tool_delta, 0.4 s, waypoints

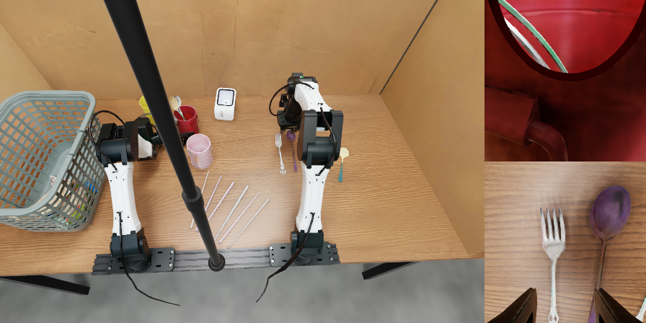R 183 758 643, -6 99 9, 99 5 8, 38. L -235 821 713, 78 15 60, 61 -2 -79, 89. Camera 852, 1 84 55, 100 -1 0

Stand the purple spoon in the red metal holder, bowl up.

R503525496495497505501 L500500500500500500495
